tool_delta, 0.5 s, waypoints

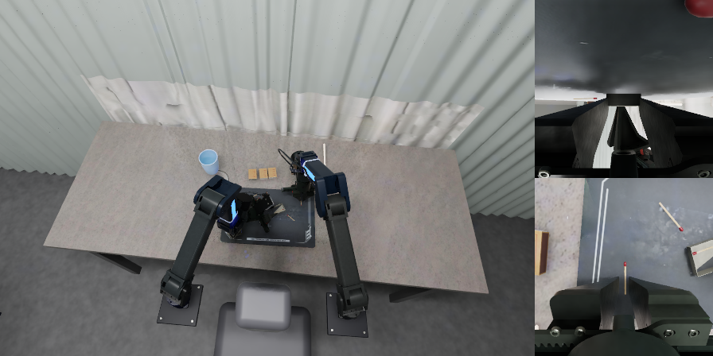R 141 1136 517, 2 98 -18, -100 1 -8, 11. L 20 1145 468, 77 54 35, -42 0 91, 32. Camera 1161, 0 88 48, 100 0 0

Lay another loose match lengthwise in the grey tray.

R499501507499500500501 L500500500500500500490
